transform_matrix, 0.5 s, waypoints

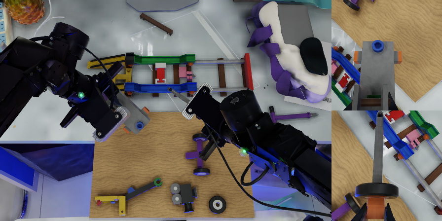R 274 -115 126, 57 33 -75, 74 -61 30, 14. L 286 89 162, -1 -50 -87, -56 72 -41, 22. Camera -5 -2 855, 37 -2 -93, -4 -100 1
right matrix: 0.360 0.736 0.573 0.274 0.723 -0.609 0.327 -0.115 0.590 0.297 -0.751 0.126; gripper: 0.014
left matrix: -0.828 -0.560 -0.007 0.286 -0.482 0.718 -0.502 0.089 0.287 -0.412 -0.865 0.162; gripper: 0.022

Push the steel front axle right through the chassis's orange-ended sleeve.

right matrix: 0.033 0.856 0.515 0.305 0.861 -0.287 0.421 -0.100 0.508 0.430 -0.746 0.157; gripper: 0.000
left matrix: -0.941 -0.337 -0.025 0.290 -0.288 0.838 -0.463 0.107 0.177 -0.429 -0.886 0.179; gripper: 0.000
